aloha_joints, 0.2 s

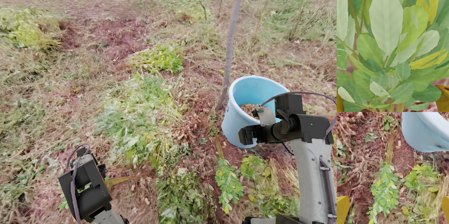R joints -12 78 105 -87 -6 -12, 278 -263 341, 51 5 -86, 11 -99 0, 94. L joints 30 98 53 -44 2 -71, 234 397 16, 4 -2 -100, 96 26 3, 85. Camera -106 78 876, 69 -1 -72, -2 -100 0
[0.516, 1.710, 0.928, -0.771, 0.043, -1.242, 0.91, -0.203, 1.360, 1.827, -1.512, -0.110, -0.203, 1.00]

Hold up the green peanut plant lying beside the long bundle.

[0.515, 1.720, 0.908, -0.749, 0.019, -1.217, 0.90, -0.203, 1.360, 1.827, -1.512, -0.110, -0.203, 1.00]
